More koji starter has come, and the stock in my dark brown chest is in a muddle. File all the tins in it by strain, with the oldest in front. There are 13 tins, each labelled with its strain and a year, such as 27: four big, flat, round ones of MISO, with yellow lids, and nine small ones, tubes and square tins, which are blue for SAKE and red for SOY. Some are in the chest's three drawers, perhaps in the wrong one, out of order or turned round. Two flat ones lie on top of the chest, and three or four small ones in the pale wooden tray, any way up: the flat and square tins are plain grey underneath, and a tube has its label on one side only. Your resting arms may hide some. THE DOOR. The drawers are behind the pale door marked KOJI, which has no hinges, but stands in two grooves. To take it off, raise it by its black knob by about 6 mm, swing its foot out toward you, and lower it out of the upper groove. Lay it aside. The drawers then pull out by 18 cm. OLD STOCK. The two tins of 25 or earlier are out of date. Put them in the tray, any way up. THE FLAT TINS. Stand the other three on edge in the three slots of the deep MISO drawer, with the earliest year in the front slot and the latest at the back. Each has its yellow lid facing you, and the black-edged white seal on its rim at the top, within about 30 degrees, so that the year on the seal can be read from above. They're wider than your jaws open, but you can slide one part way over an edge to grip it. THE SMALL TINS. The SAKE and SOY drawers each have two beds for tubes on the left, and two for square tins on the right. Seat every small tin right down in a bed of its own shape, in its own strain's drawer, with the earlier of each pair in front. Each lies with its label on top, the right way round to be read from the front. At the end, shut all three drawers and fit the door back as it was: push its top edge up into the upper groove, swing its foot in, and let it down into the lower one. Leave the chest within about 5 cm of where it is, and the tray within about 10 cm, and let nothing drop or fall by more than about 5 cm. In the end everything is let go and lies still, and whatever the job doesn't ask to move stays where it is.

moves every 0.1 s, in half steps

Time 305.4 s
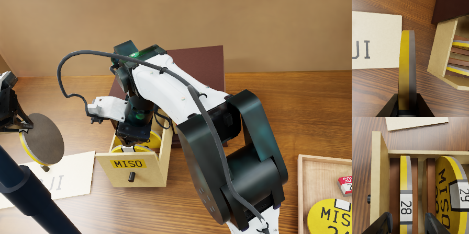C544 R450629366453587514510490599026 L398610366524592531595471512012

L463502489488444492490
L467502491489448494490
L469500490491456496490
L469498490493456495490
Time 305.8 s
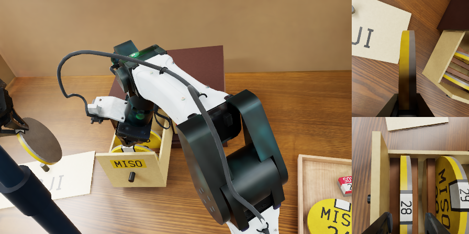C544 R450629366453587514510490599026 L394611366524592530586466538012

L468498493493456497490
L470496492493458497490
L474496491496470501490
L478494492499480504490
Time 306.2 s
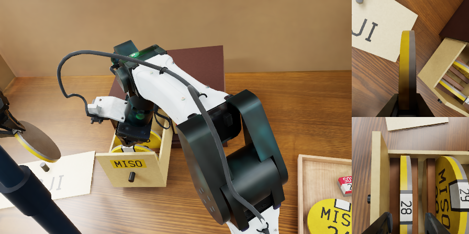C544 R450629366453587514510490599026 L392612366524593529577464553012

L482492494502488508490
L484492493502490508490
L484492493504492509490
L484492493504492509490
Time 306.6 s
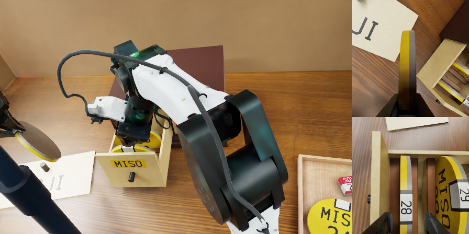C544 R450629366453587514510490599026 L392612366524593529575464555012

L484492493504494509490
L484492493504494509490
L489494494504496507490
L493496497
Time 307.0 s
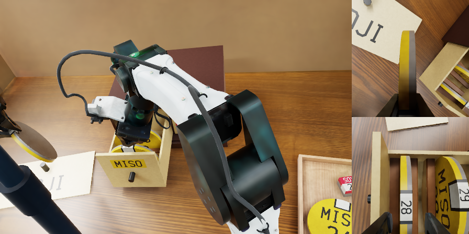C544 R450629366453587514510489599026 L391611365520593531575465556012

hold
hold
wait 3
R498518500495500497500
R498530500493500495500
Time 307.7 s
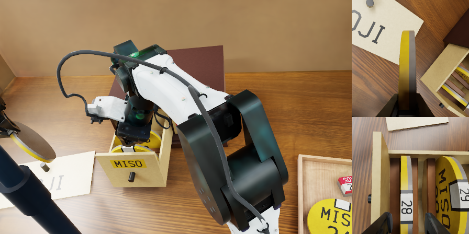C544 R450629365453587514510489599026 L390611365519593531575466556012

R498534500491500496500
R498544502489500494500
R498550502488500492500
R498556502486500493500
R498548502489500494500
